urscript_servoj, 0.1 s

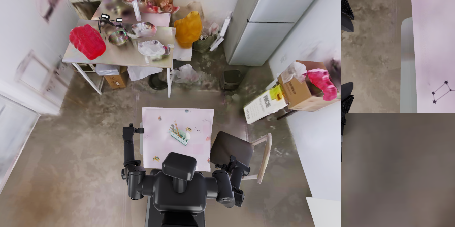R joints 15 -22 -27 -85 -37 82 1, 134 -433 365, -2 16 -99, -49 -86 -13, 82. L joints -26 26 -179 56 103 -6 -64, 453 465 528, 24 20 -95, -96 -6 -26, 82. Camera 30 36 1889, 43 3 -90, 4 -100 -1
servoj([0.2625, -0.3753, -0.4739, -1.4813, -0.6382, 1.4363, 0.0088]) # right
rq_move(0) # right
servoj([-0.4617, 0.4538, -3.1299, 0.9792, 1.7931, -0.1080, -1.1217]) # left
rq_move(0) # left

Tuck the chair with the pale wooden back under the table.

servoj([0.2429, -0.3966, -0.4685, -1.4533, -0.7621, 1.4095, -0.0902]) # right
